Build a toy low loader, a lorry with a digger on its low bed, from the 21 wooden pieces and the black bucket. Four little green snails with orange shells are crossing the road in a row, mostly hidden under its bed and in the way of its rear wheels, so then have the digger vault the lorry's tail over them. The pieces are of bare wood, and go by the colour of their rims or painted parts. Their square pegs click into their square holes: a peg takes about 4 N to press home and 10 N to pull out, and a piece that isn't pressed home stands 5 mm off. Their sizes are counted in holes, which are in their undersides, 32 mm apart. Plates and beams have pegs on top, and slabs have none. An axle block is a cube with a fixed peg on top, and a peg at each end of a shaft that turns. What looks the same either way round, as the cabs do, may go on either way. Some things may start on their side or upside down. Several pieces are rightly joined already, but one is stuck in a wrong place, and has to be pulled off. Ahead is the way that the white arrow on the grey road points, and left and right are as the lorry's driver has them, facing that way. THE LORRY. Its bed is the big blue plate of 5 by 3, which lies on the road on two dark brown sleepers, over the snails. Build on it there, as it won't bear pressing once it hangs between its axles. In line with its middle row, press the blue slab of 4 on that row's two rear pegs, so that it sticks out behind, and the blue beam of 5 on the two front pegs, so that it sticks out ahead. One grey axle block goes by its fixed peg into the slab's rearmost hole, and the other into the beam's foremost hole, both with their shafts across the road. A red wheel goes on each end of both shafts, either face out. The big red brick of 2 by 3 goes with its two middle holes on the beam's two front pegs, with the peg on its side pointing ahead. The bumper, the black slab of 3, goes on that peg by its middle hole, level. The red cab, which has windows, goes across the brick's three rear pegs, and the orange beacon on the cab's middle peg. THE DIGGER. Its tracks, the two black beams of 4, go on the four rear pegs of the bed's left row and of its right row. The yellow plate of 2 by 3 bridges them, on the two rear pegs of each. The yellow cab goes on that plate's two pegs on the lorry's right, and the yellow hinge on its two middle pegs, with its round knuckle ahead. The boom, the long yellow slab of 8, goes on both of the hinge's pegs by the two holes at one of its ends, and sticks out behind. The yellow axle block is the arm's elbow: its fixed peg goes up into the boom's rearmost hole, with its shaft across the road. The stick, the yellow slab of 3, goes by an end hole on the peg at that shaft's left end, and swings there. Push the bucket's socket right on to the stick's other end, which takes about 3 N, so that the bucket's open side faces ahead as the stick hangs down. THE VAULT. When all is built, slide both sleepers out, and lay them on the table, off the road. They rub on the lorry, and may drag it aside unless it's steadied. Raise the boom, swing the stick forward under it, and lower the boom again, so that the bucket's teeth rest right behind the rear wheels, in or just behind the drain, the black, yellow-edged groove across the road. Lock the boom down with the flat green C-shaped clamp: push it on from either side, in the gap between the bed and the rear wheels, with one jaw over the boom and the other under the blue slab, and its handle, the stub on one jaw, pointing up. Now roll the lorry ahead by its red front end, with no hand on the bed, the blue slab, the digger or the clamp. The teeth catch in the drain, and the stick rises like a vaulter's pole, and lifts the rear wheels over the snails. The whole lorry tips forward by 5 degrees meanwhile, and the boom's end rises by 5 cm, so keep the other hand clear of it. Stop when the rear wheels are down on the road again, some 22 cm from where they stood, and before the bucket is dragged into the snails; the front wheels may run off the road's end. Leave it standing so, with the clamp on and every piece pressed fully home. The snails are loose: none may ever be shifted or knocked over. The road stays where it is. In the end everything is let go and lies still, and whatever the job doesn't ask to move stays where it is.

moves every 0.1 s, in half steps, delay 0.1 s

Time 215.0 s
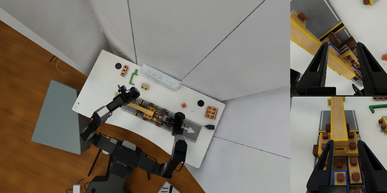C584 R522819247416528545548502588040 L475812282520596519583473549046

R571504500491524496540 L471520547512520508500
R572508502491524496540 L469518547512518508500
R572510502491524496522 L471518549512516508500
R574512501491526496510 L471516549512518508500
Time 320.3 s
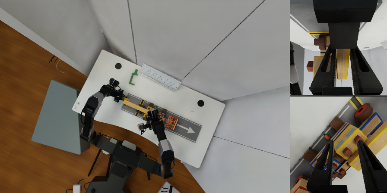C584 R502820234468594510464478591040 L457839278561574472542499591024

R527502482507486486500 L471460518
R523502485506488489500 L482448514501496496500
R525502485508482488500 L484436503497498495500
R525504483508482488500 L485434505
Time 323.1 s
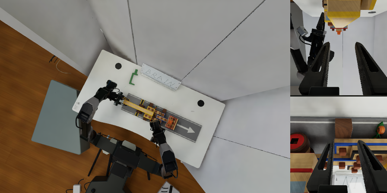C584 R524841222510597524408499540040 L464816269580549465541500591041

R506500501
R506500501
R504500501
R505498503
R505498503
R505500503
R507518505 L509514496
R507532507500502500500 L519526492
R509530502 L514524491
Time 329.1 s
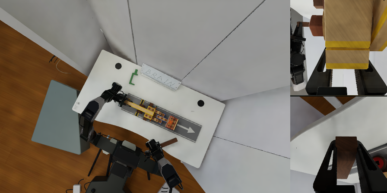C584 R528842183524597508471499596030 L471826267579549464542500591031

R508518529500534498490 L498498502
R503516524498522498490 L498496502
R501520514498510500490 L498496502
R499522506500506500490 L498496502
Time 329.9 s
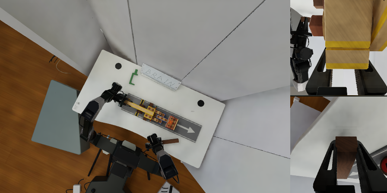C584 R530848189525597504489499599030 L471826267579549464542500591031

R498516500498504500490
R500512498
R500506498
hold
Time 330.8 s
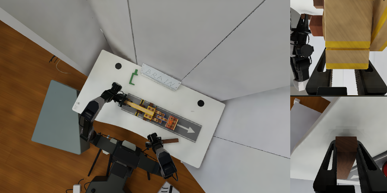C584 R530852189525597504491498600030 L471826267579549464542500591031

R499518496
R499514496
R500510498
R500506498
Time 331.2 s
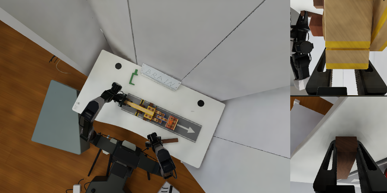C584 R530855189526597503491499600030 L471826267579549464541500591031

R500504498
R500504498498500500514
R500504498498500500508
R500504498500500500507
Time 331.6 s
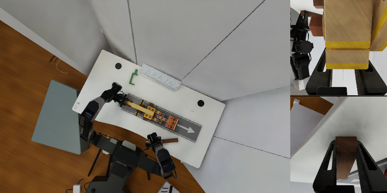C584 R530855189526597503492499600039 L471826267579549464541500591031

hold
hold
hold
R492470500
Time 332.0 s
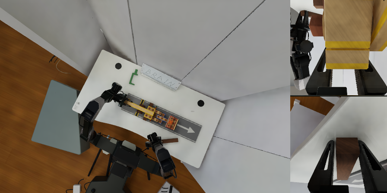C584 R530855189526597503492499600038 L471826267579549464541500591031

R488440500
R487450509
R476458531507486503500
R466460542502474502500
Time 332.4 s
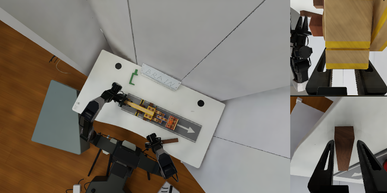C584 R528848189526596502489501599038 L471826267579549464541500591031

R457468558502466502500
R456478564502464502500
R457486562500464500500
R457490560500464500500
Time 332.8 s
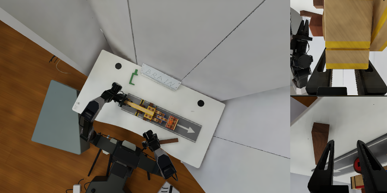C584 R520842200524597509465500594038 L471826267579549464541500591031

R457490560500464500500
R457490560500464500500
R455490560500464500500
R455490560500464500500
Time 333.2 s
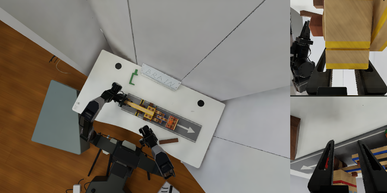C584 R513840211521597515442500581038 L471826267579549464541500591031

R455490558500464500500
R455490558500464500500
R455492558500464500500
R457492558500464502500
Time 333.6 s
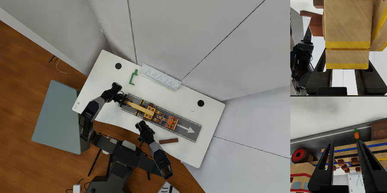C584 R504837224516596521421500561038 L471826267579549464541500591031

R471496537500478502500
R476496531500484500500
R476496531498480500500
R472496534500480502500
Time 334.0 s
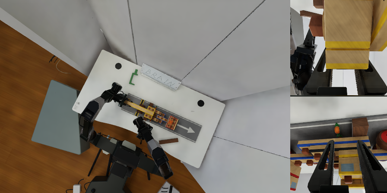C584 R500836230513596523414500550038 L471826267579549464541500591031

R482500522500486500500
R491510514498492500500
R494516509
R495518507500496500500
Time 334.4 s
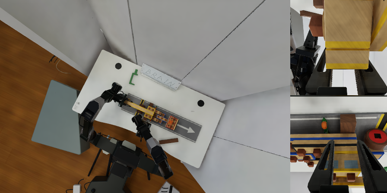C584 R497837233511597523410500544038 L471826267579549464542500591031

R498516509
R498516509
R499516506498498498500
R499516506498496498500
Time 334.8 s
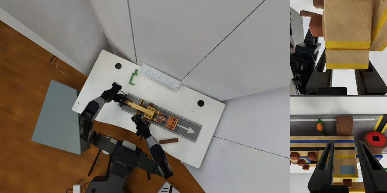C584 R497840235511596524410500543038 L471826267579549464542500591031

R501512504
R500504502
hold
hold
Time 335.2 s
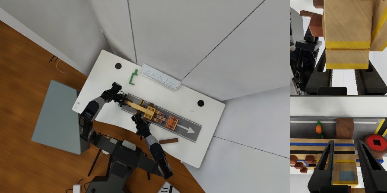C584 R497841235511597523409500542038 L471826267579549464542500591031

hold
R501518504
R504532507
R507538505 L502500500
R506536501
R502528500
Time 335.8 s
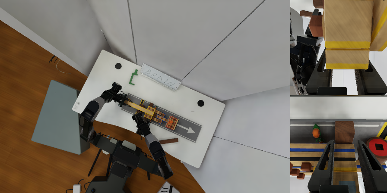C584 R497846237511596524409500542038 L471826267579549464542500591031

R502524500
R502520500
R502516500
R502514500
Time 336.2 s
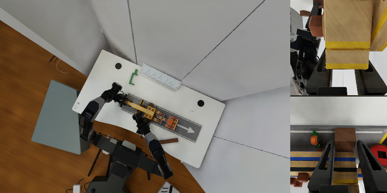C584 R497849237511596524409500542038 L472826267579549464542500591031

R502516500
R502518502
R502514500500500500462
R502508498500500500462
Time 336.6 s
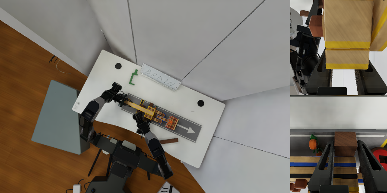C584 R497852237511596524409500542030 L472826266579549464542500591031

R502502498500500500471
R502502498498500500471
R502502498498500500471
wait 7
R492500483 L500500510504498499490
R483498467502500500490 L502500518506498499490
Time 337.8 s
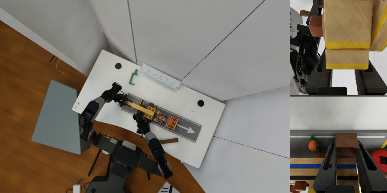C584 R497852237510596525409499542030 L472826266579549464542500591031

R474496444 L502498518506498499490
R464498424 L502498520
R466498413496490501490 L502498518
R475498417498484500490 L502498518
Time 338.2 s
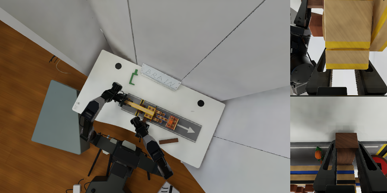C584 R493852227510596526409499542030 L472826267579549464542500591031

R493498418498478500490 L501498516
R501498416498470500490 L501498516
R511498414498466500490 L500500512
R517498415498462500490 L502500508504500499490
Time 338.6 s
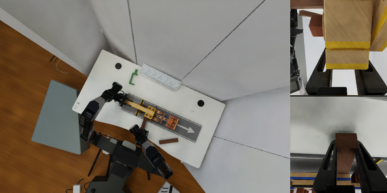C584 R493852211505596527402498522030 L472826267579549464542500591031

R523496424498460500490 L501500504500500500490
R526496425498460498490 L498500500
R526472440500482500490
R527450452502500500490 L498498498
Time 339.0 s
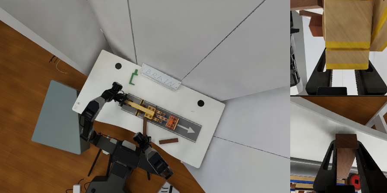C584 R498852199501597525400501503030 L472826267579549463542500591031

R514452477505504503490
R512444487507510505490
R520434486505516503490
R525422483507518503490
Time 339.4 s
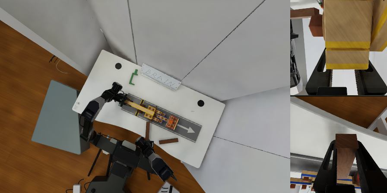C584 R503844192504598522401502510030 L472826267579549464542500591031

R510442498509510504490
R513446495509512504490
R526440489507522503490
R533432483507524503490
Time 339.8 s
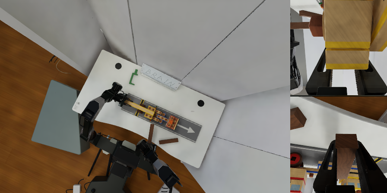C584 R508834189507597522403502522030 L472826267579549464542500591031

R538432486509528504490
R545438483509534502490
R533456489507524503490
R535466491507524503490
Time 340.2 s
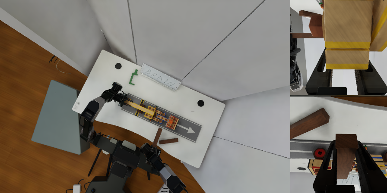C584 R516824184511597522408501540030 L472826267579549464542500591031

R545468489507534503490
R556472483504538501490
R556478485506538501490
R556486485506540501490
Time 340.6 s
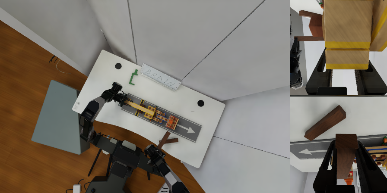C584 R526820181515597519421501561030 L472826267579549464542500591031

R556488485506540501490
R558494482504540499490
R556496483504540499490
R556506485504540499490
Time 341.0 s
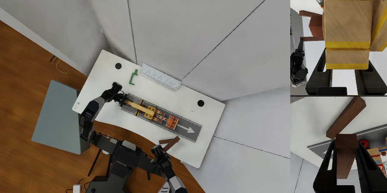C584 R537820178521597514441501580030 L472826267579549464542500591031

R557514488504540499490
R555530491504540499490
R556544493504540499490
R550556494502536500490
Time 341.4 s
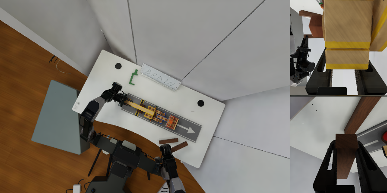C584 R547825176523597510464499593030 L472826267579549464541500591031

R544564497500532498490
R534558497498524498490
R526556499498520498490
R521552502498518498490
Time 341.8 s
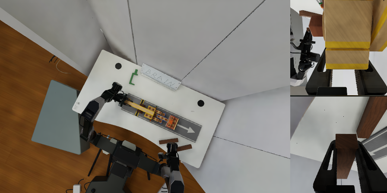C584 R555837176525597506483498599030 L472826267579549464541500591031

R518548500498514498490
R514536499498510498490
R508530498498506498490
R504526501
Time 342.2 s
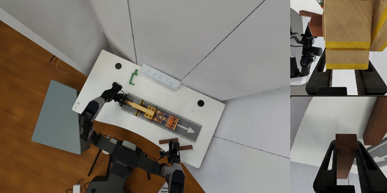C584 R557843176525597503489499599030 L472826267579549464541500591031

R502522500
R504518499
R504516499
R502516502502502498490
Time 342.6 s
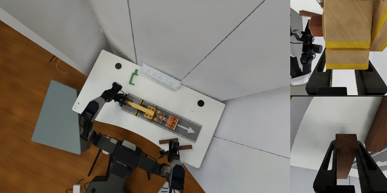C584 R557847176525597503490500599030 L472826267579549464541500591031

R502516502
R502514502
R502508502
hold
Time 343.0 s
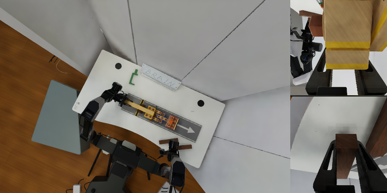C584 R557850176525597502491500600030 L472826267579549464541500591031

hold
hold
R503498504
hold
